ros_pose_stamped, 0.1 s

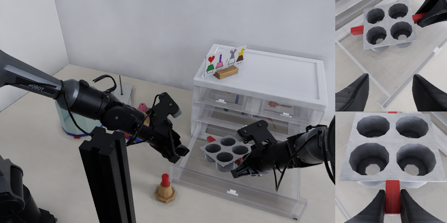R 342 -142 78, 38 46 -80, 78 -63 1, 15. L 276 23 152, 50 -50 -71, -70 -71 1, 45. Camera -199 -140 657, 72 30 -62, 38 -93 0
right_pose: {position: {x: 0.3421, y: -0.1419, z: 0.0781}, orientation: {x: -0.855, y: -0.413, z: -0.286, w: 0.130}}
right_gripper: {position: 0.0149}
left_pose: {position: {x: 0.2765, y: 0.0225, z: 0.1522}, orientation: {x: 0.856, y: -0.348, z: 0.353, w: 0.148}}
left_gripper: {position: 0.0450}

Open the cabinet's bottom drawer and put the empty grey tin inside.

right_pose: {position: {x: 0.3400, y: -0.1410, z: 0.0781}, orientation: {x: -0.855, y: -0.413, z: -0.283, w: 0.138}}
right_gripper: {position: 0.0000}
left_pose: {position: {x: 0.2765, y: 0.0225, z: 0.1523}, orientation: {x: 0.856, y: -0.348, z: 0.353, w: 0.148}}
left_gripper: {position: 0.0461}
